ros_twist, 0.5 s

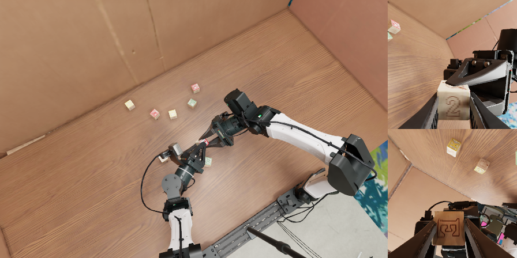R 348 -11 185, 13 88 -46, -87 -12 -47, 29. L 342 8 182, 47 -88 -8, -42 -31 85, 29. Camera 199 127 958, 26 -16 -95, -53 -85 0

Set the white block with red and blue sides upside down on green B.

right_twist: {linear: {x: 0.003, y: -0.056, z: 0.010}, angular: {x: -0.01, y: -0.02, z: 0.00}}
right_gripper: {position: 0.068}
left_twist: {linear: {x: -0.003, y: 0.008, z: 0.002}, angular: {x: 0.00, y: 0.00, z: 0.00}}
left_gripper: {position: 0.018}
